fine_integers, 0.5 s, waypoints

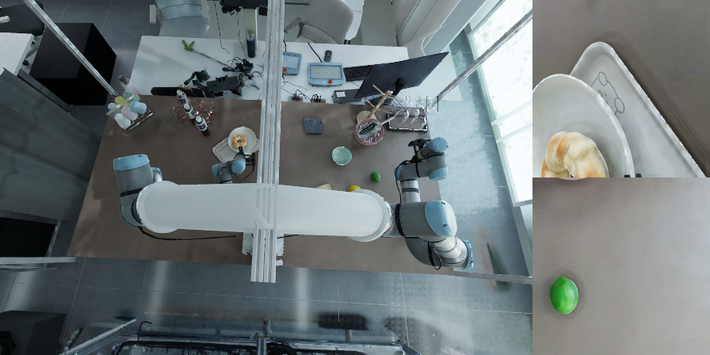R 394 -856 255, 2 -14 -99, 17 -98 14, 88. L 533 171 47, 64 4 -76, -76 -3 -64, 6. Camera -142 -11 1583, 31 0 -95, 4 -100 1
39434,-85605,25455,29881,2504,107,8759,53262,17123,4673,-18500,17637,-6380,571

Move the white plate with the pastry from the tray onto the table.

39435,-85606,25457,29881,2505,108,8760,50237,15002,8921,-17464,18979,-6951,25
